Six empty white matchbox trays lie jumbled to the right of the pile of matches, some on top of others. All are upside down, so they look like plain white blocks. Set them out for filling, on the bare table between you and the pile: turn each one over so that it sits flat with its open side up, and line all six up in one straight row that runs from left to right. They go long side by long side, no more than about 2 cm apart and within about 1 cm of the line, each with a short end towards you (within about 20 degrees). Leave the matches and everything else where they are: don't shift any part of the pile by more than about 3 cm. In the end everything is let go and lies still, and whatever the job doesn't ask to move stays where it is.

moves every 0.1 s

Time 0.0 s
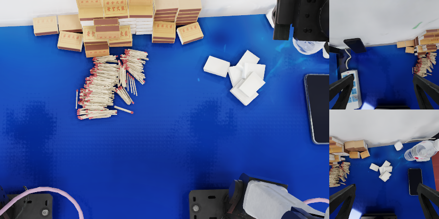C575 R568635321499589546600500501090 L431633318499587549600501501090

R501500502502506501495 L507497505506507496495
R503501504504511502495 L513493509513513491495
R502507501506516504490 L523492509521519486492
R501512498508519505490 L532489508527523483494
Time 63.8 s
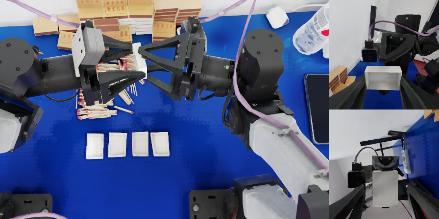C575 R506657309402508518505598483060 L507656309598500521520478405048

hold
hold
hold
R505502500499499500500 L494503496499501501500
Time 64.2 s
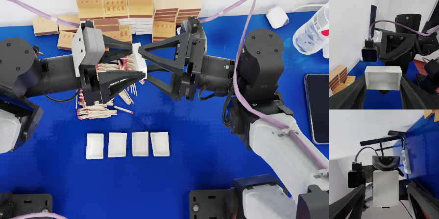C575 R506657309402508518505598483061 L507656309598500521520478405048

R510505498498498499500 L489508493497503502500
R517511498497498497500 L483516491495502507500
R522515498497500495500 L480525490493501512500
R525515497502502490495 L477527485497500521500
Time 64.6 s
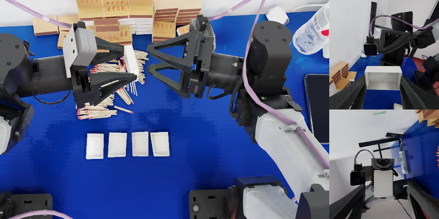C575 R511658311403511520508598484060 L503657308598506521522477405048

R526514495506503485495 L476529482499500528500
R534516490510502477500 L469534474496502539500
R543523486510502470500 L462545466491503548500
R553532487511502463500 L454558459486502555500
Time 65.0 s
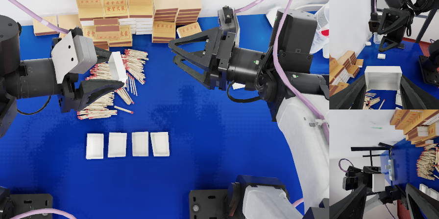C575 R522658314408527530528596499057 L497659305593530522527487405048

R560539488513501458500 L446563451484503560500
R561543489511499456500 L444563449488505562500
R559544490509498456500 L444561451491507561500
R558545492507498456500 L451561457493509557500
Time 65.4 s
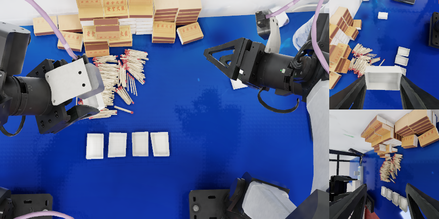C575 R542668316429557541566575511057 L486672295565574517530496405048

R559545496507498456500 L455557466495509552500
R557545498505498456500 L463554475497511548500
R555546500504498456500 L468554481498511546500
R548549499501497458500 L475552484497512540500
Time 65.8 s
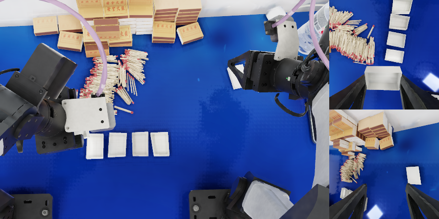C575 R558680317458578546590539517057 L479687286528596508515504401048

R543549500500497459500 L479549486496511535500
R530545499499496465500 L484538491497507525500
R518542498497495470500 L490530494498505518500
R507534495496496480500 L490525494498502511500
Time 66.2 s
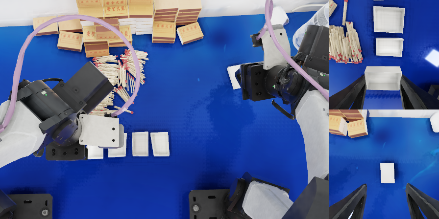C575 R565692317483588544597507524057 L478698284505600504503503400048

R501528492495496487500 L489526491496500508500
R501519492496499493500 L488520491496499506500
R501513492496500497500 L490514492496499505500
R501510492496501499500 L492508494497499504500
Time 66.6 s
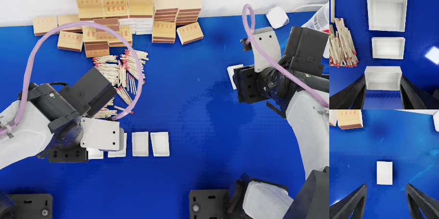C575 R565696318489589543596499527057 L477702283503600503502503400048

R500509492496501500500 L491508493497499504500
R499509491496501500500 L491507493497499504500
R499509491496501500500 L490508492496499504500
R499508492497501501500 L491507493497499504500
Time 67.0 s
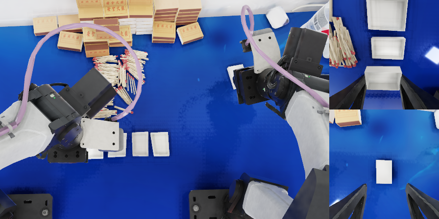C575 R565697317490590542596499527057 L476703283502600502502502400048

R499506494 L493504495497499503500
R499503496 L496501497
R500501498 L498500498
L499500498
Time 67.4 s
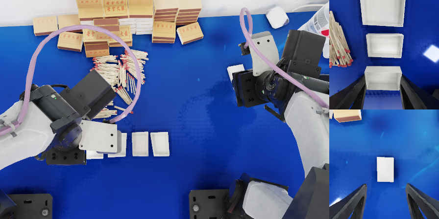C575 R565698316489591541596499527057 L475704282500600501503501400048

hold
hold
hold
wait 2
R499505512503501500500 L503506504502500498500
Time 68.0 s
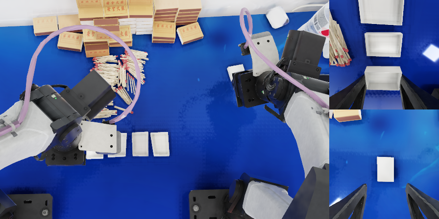C575 R565698316489591541596499527057 L475704281499600500503500400048

R500511524506501499500 L506512507503501497500
R500517525505501499500 L505515506503501497500
R499518522504500499500 L504514505502501498500
R500513516504500498500 L503510504
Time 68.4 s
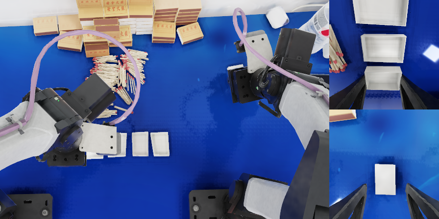C575 R564705319488591540596501526057 L475708281499600500503500400048

R500510512503500498500 L503507504502501499500
R501507509503500498500 L501505502
R501506508 L501503502
R501505506501501499500 L500502502
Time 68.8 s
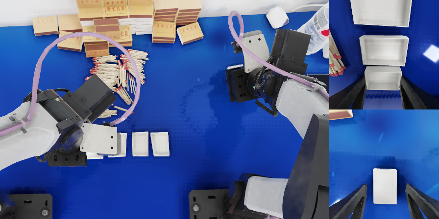C575 R564708321488590541596500527057 L475709281499600500503500400048

R501504505 L501501502
R501502504 L501501502
R501501504 L501501502
R500500504501500499495 L501501502501500499514
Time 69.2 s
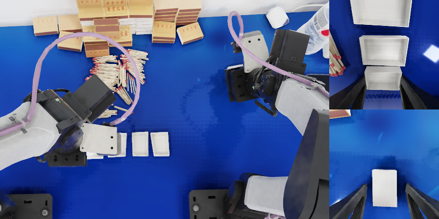C575 R564709321488590541597501526055 L475709282500600500503500400050

R500500503501500499495 L501501502501500499513
R500500503501500499490 L501500502501501499509
R500500503501500499490
R501500502500500499490
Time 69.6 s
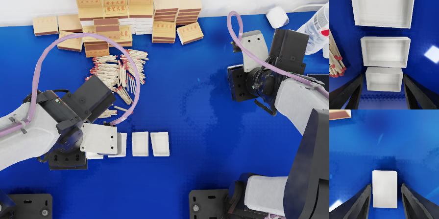C575 R564709321488590541596500526043 L475709282500600501503501400060

R501500501500500499490
R501500501500500499490
R501500501500500499490
R500499501500500499490
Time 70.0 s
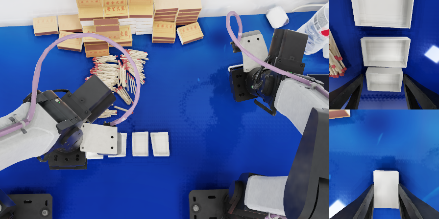C575 R564709321489590541596500526032 L475709282500600501502501400060

R501499501500500500490
R501499501500500500495
R500499501500500500495
R499495497499500501495 L497494496498499502500
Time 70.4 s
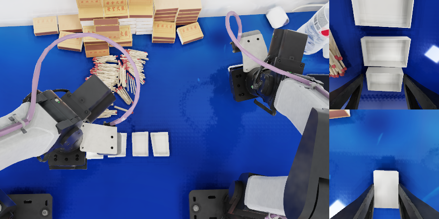C575 R564709321489591541596499526032 L475709282500600501502501400060

R498491494497500502505 L494489492496499503500
R495484493497500505500 L496481492496499500500
R492476494498501509500 L502474495497499496500
R486469496499504518500 L509471498498496487519
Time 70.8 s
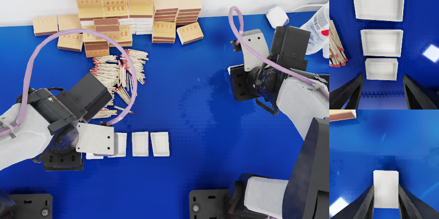C575 R563705320486591539596503526032 L474704281501600500504500400065

R480465496499506527500 L514470497497494479519
R470457493498510538500 L519463500498491468510
R460450490497511546500 L524456503498490460500
R450443490496511550500 L527450510499490455500
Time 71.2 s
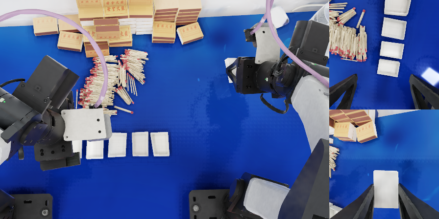C575 R556694320463583541593533516032 L477692285531595508518502402079

R444440491494510552500 L530448515500492452500
R438439491492508552500 L534446523502494450500
R435438491491506552500 L538440531505494448500
R430436492491501551500 L539436536507496447500
